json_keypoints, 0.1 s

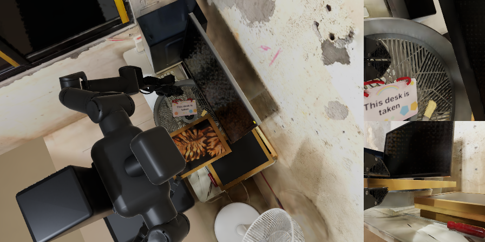R 101 -85 109, 83 56 0, 0 0 -100, 20. L 320 323 52, 64 -30 -70, -42 -91 0, 4. Camera 107 -108 1475, 10 20 -98, 89 -46 0
{"right": {"points": [2.0, -151.9, 109.4, 101.4, -84.6, 129.5, 101.4, -84.7, 89.5]}, "left": {"points": [243.1, 359.3, 136.3, 315.4, 312.6, 51.8, 325.4, 334.2, 51.8]}}

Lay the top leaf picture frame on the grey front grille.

{"right": {"points": [4.7, -129.7, 111.0, 104.1, -62.9, 122.8, 104.4, -62.7, 102.8]}, "left": {"points": [243.0, 359.4, 136.2, 315.5, 312.8, 51.8, 325.3, 334.1, 51.8]}}
